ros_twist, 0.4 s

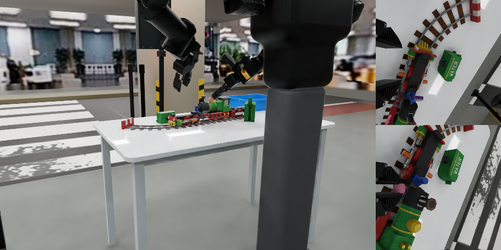R 466 31 160, 70 33 -63, 49 -87 9, 13. L 419 251 225, 64 -19 -74, 25 -87 43, 46. Camera -729 828 344, 86 -46 -23, -47 -88 0

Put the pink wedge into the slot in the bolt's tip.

right_twist: {linear: {x: 0.056, y: 0.020, z: -0.057}, angular: {x: -0.02, y: 0.49, z: -0.55}}
right_gripper: {position: 0.000}
left_twist: {linear: {x: 0.000, y: 0.000, z: 0.000}, angular: {x: 0.00, y: 0.00, z: 0.00}}
left_gripper: {position: 0.046}
